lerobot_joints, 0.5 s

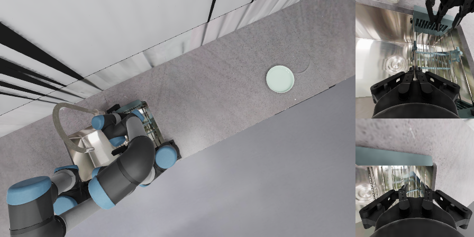R joints -166 -81 140 -142 -117 16, 323 -194 254, 0 -47 -88, 0 -88 47, 45. L joints -286 -72 149 -169 -58 -109, 165 -88 218, 50 -18 -85, 0 -98 21, 5. Camera 83 -416 1422, 8 -3 -100, -43 -90 -1
{"right_j1.pos": -165.6, "right_j2.pos": -80.9, "right_j3.pos": 140.1, "right_j4.pos": -141.9, "right_j5.pos": -116.9, "right_j6.pos": 16.1, "right_grip.pos": 53, "left_j1.pos": -286.0, "left_j2.pos": -71.6, "left_j3.pos": 149.0, "left_j4.pos": -169.4, "left_j5.pos": -57.9, "left_j6.pos": -108.7, "left_grip.pos": 6}

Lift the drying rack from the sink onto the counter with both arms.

{"right_j1.pos": -167.9, "right_j2.pos": -76.1, "right_j3.pos": 142.8, "right_j4.pos": -150.4, "right_j5.pos": -117.2, "right_j6.pos": 13.6, "right_grip.pos": 53, "left_j1.pos": -288.3, "left_j2.pos": -74.8, "left_j3.pos": 153.9, "left_j4.pos": -169.9, "left_j5.pos": -57.8, "left_j6.pos": -111.4, "left_grip.pos": 0}
